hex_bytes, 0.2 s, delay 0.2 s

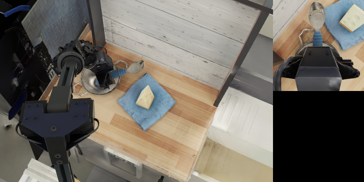R -68 817 398, 37 93 8, 23 -1 -97, 32. Camera 853, 0 92 40, 100 0 0

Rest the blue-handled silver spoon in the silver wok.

8DD8586C97F57097C46D5
